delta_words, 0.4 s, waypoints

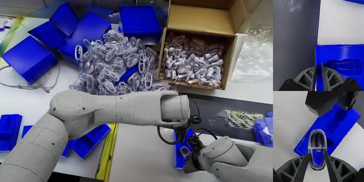R 207 750 89, -9 99 14, 84 0 55, 29. L 210 802 209, 34 94 -3, -7 -1 -100, 9. Camera 838, 0 90 45, 100 0 0

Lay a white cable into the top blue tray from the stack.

R left 1 down 21 near 1 tipaway 0 close 12 L down 2 away 3 tipaway 0 close 9
